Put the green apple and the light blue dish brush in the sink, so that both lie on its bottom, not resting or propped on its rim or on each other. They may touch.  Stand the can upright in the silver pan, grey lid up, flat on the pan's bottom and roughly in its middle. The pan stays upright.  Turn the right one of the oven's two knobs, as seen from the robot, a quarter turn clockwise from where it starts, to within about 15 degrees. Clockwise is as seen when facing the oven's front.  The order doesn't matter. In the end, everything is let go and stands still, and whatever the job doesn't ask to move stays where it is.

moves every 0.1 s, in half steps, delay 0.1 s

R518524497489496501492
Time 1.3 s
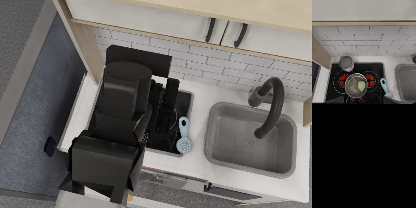C569 R493630301516568572598500478074

R535550494481494500492
R544568493472490502500
R547590492463488503496
R543600490461484505492
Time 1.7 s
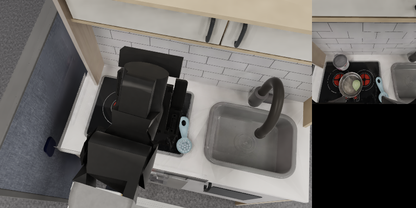C569 R498634301517571568598498478063

R538596485460482506500
R538596478460482506496
R539596476458482508491
R535594475460482508500
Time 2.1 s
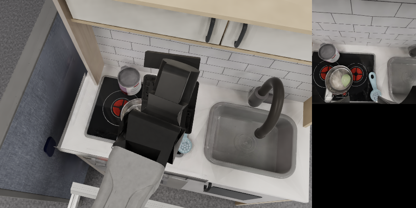C569 R507646301514580558598495483050

R535596475457482510494
R534596473457482510492
R529590474459484510500
R517572472468486509500
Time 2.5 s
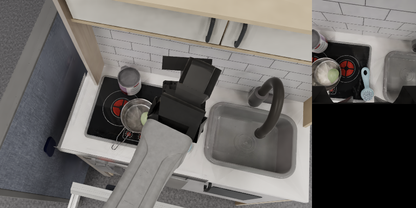C569 R514656301511588547599494489039

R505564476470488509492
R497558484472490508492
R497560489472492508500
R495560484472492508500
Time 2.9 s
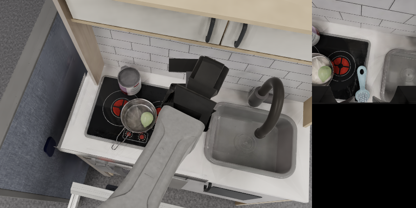C569 R518663301508592539600494494033

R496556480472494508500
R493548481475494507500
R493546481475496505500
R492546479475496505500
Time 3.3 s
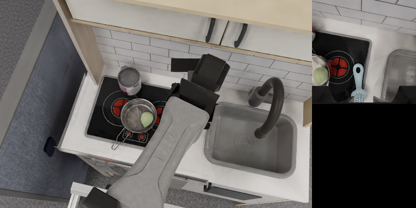C569 R519667302505594534600496496035

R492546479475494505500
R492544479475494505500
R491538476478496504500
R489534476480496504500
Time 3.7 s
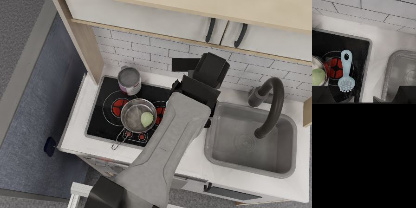C569 R519670303505595532600496497035

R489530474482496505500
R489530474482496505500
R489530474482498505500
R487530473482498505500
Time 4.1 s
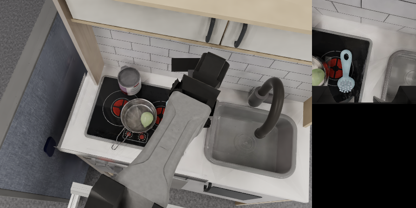C569 R519670303505595531600496498035

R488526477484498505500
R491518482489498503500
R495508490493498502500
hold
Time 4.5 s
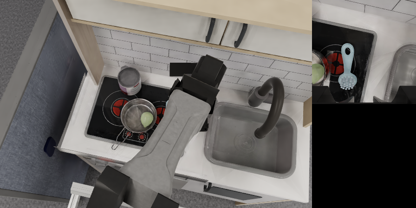C569 R518674300502597524600498499035

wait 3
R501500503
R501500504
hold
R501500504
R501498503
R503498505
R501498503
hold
